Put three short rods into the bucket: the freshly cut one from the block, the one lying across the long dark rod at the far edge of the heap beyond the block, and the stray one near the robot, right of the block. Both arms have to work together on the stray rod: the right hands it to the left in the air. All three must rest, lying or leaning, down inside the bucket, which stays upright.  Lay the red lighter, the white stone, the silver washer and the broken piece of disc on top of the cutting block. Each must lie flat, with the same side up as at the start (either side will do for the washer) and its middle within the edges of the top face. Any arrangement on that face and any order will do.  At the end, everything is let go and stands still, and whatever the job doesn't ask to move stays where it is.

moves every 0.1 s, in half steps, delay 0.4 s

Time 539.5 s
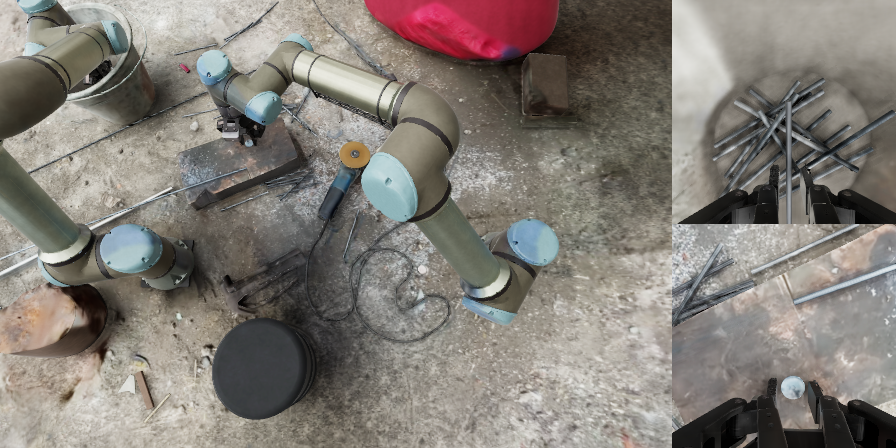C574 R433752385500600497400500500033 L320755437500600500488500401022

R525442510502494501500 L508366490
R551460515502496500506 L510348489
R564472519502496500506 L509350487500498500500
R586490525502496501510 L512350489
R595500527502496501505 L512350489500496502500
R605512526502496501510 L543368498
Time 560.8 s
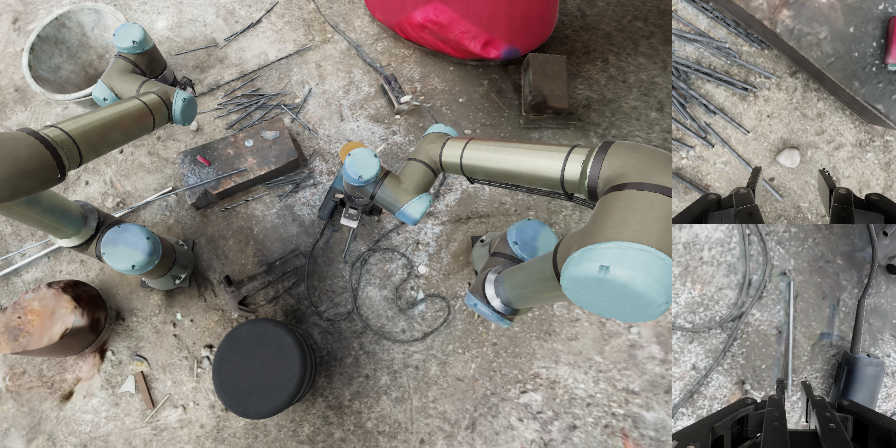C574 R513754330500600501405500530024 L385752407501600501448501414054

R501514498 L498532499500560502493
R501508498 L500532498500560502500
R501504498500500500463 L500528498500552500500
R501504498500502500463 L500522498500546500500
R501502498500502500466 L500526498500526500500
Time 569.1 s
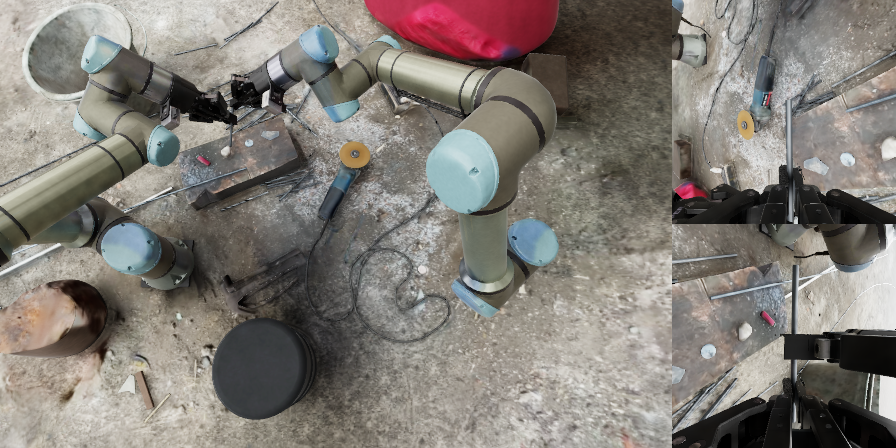C574 R431711390423564498436423498013 L433712378565576501424565500007

R625450490501500477516 L406474547499500515494
R632462485500500465508 L386472554500500518494
R635474480502500456516 L369466564499500523494
R635482480502500458509 L369468564499500523494
R619486482502500465514 L369468564500500525494
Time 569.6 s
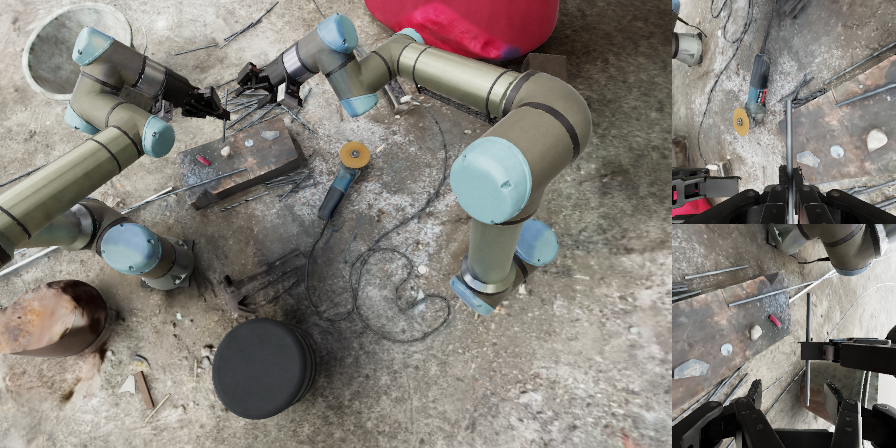C574 R445703389426567499433426499063 L427711382562579501421562500007

R603488485501500469505 L367468565500500527494
R571490489501500477507 L367470563501500531494
R552492494502500483500 L367472565499500531494
R524496498501500494500 L367480563499500531494
R510496500 L366486565498500527494
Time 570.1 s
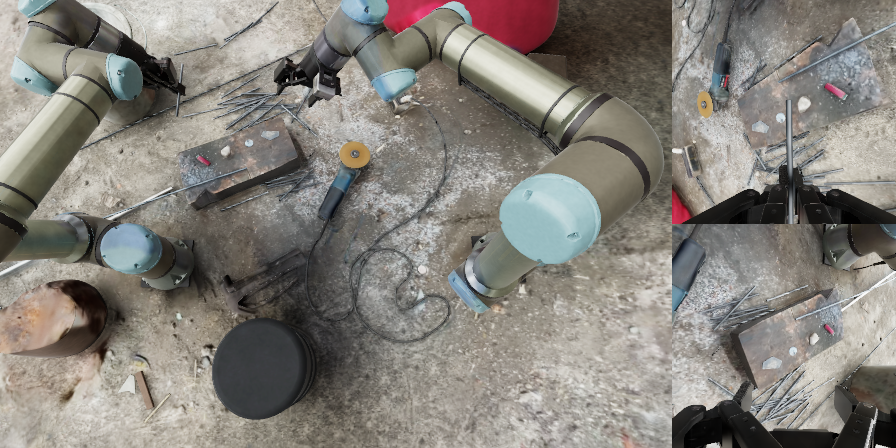C574 R474698384449586499414449499083 L398703396547588500412547500007

L364492566500500525494
L364494566499498523494
L366496565499500521494
L365500563498500519494
L366508565499500521494
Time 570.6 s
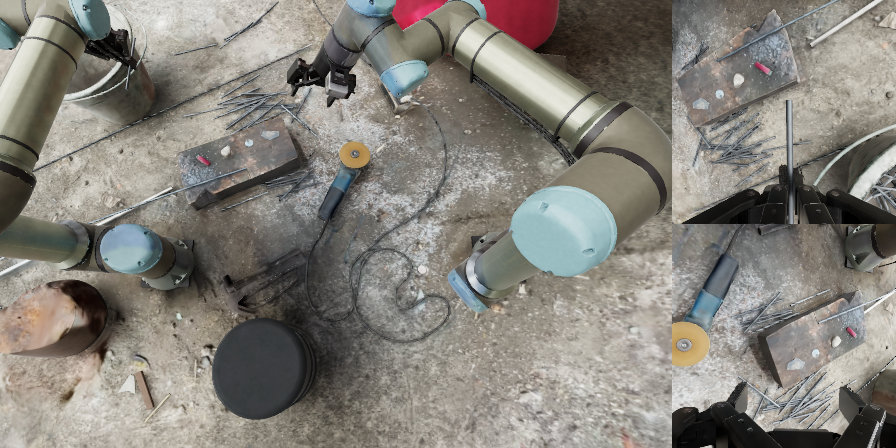C574 R482696383457590499410457498087 L368697411525597500403525500007

L367514565500500525494
L395550560499500521494
L422582554499500515494
L467622541499500506494
L489638531
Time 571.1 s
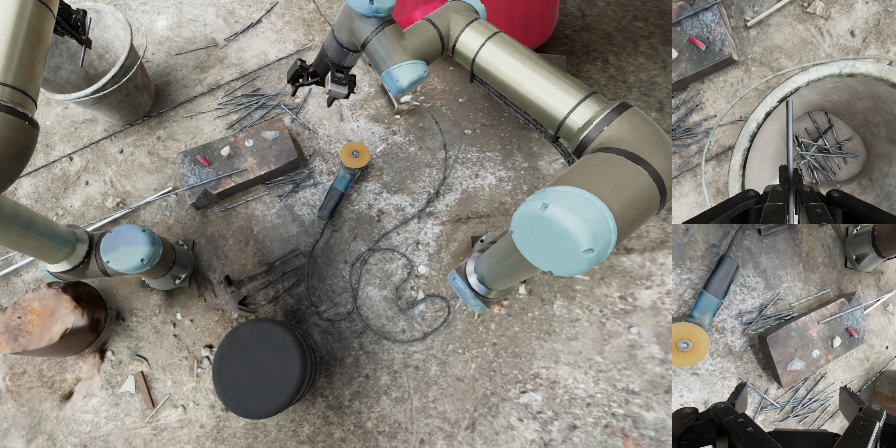C574 R482696383457590499410457498087 L337697426509600500400509499007

L507648519
L506648515
L506640507
L503632503
L502602500
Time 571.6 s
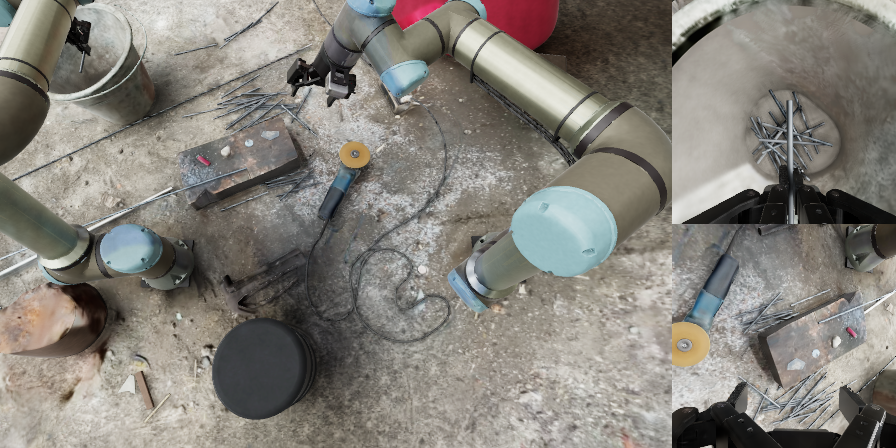C574 R482696383457590499410457498087 L325720436500600500400500500007

L500578500
L500550498
L500540498
L500520498
L500510498
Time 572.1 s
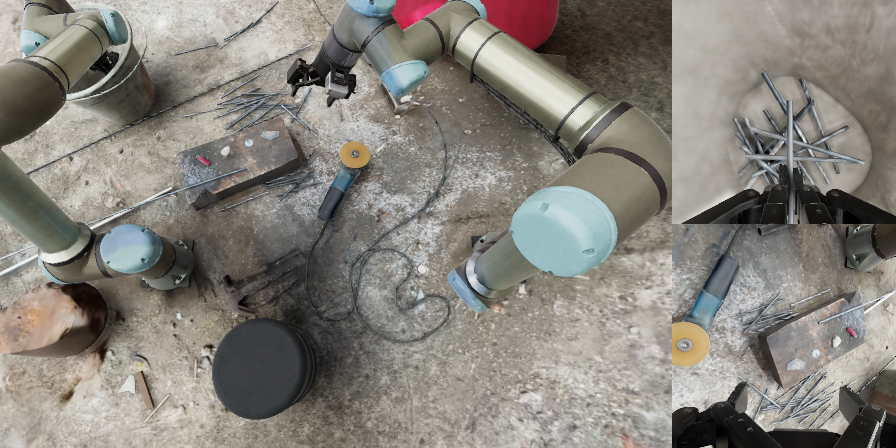C574 R482696383457590499410457498087 L325748438500600500400500500007

L500502498500500500516
L500502498500500500516
L500502498500500500516
L500502498500500500506
hold
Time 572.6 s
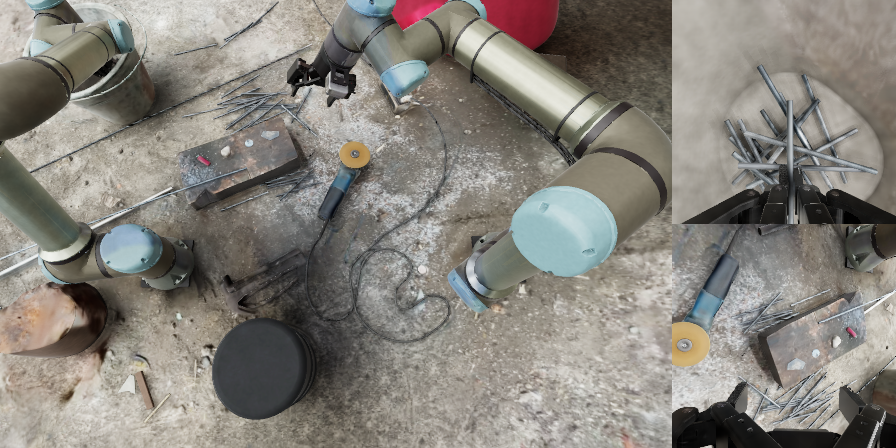C574 R482696383457590499410457498087 L325754438500600500400500500007

hold
hold
hold
L500468498
L497436495
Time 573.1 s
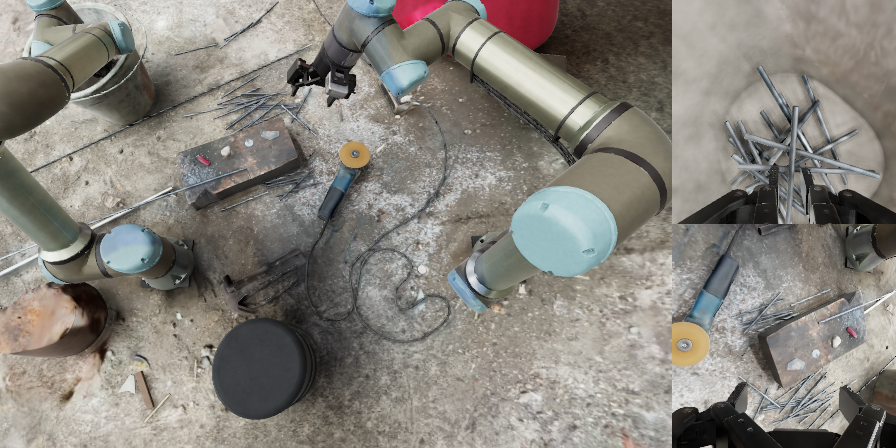C574 R482696383457590499410457498087 L325754438500600500400500500022

L494388491
L493366487
L493346487
L493348487
L494348485
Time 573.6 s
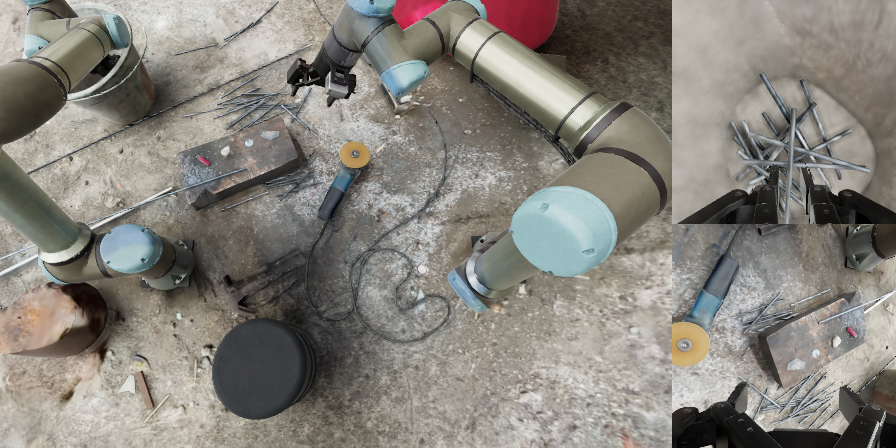C574 R482696383457590499410457498087 L325747437500600500400500500022

L495348481
L503354462500500500521
L509362444500500500521
L518386428500500500540
L523404423500500500539
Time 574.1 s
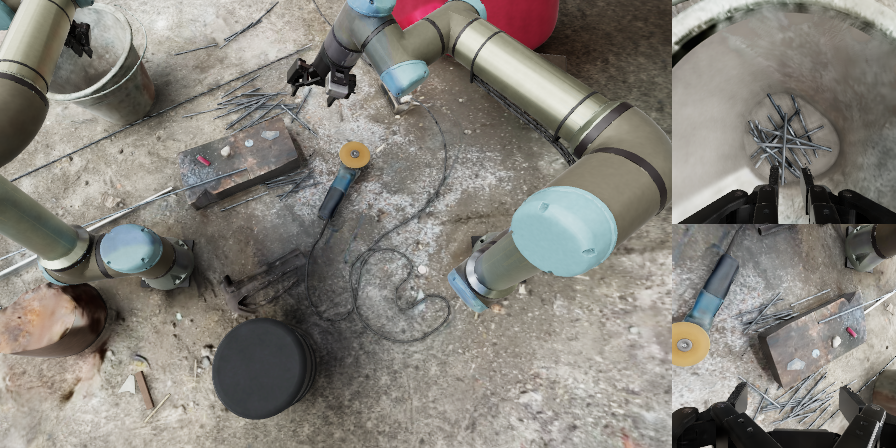C574 R482696383457590499410457498087 L324713434500600500400500500022

L521434433500500500540
L516452449500500500536
L508480475500500500523
L504492491500500500510
hold
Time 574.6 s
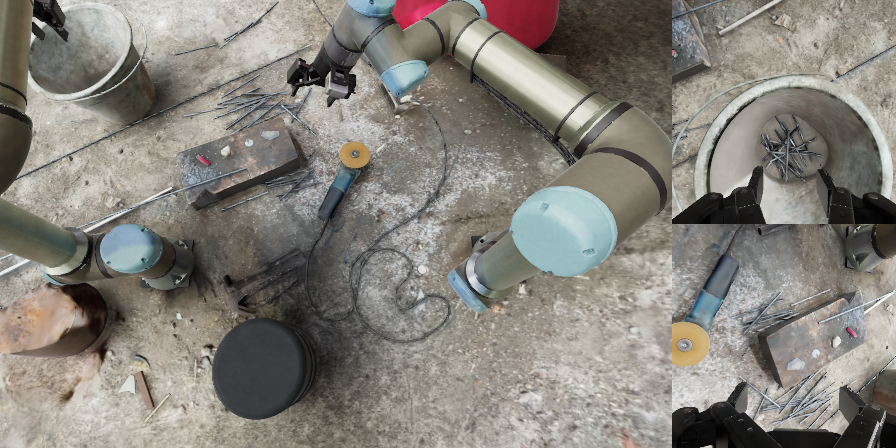C574 R482696383457590499410457498087 L326686420500600500400500499059

hold
hold
hold
hold
hold
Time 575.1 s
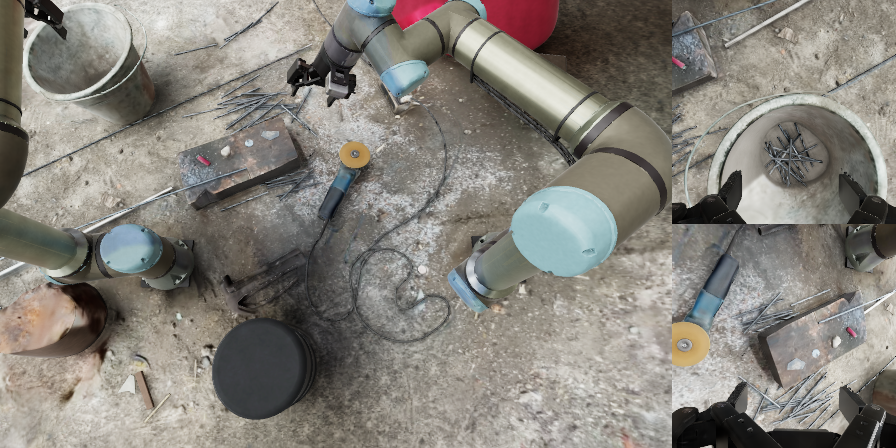C574 R482696383457590499410457498087 L328682415500600500400500499088

hold
hold
hold
hold
hold
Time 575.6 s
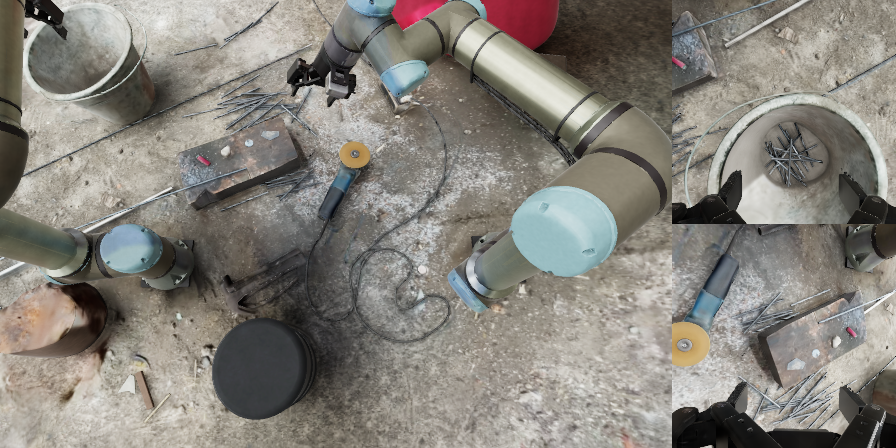C574 R482696383457590499410457498087 L328682415500600500400500499088

hold
hold
